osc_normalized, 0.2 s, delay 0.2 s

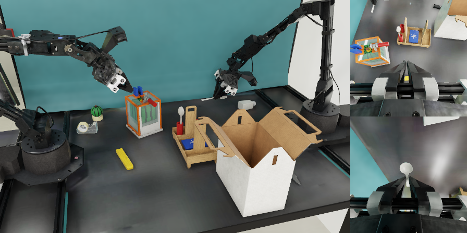R 292 -184 54, 11 43 -90, -99 6 -10, 5. L 22 204 252, 11 -70 -71, -99 -15 0, 0. Camera -811 277 627, 84 -21 -49, -24 -97 0

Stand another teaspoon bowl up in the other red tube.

[-0.057, 0.037, 0.094, 0.003, -0.156, 0.159, 1.00, 0.000, 0.000, 0.000, 0.000, 0.000, 0.000, 1.00]
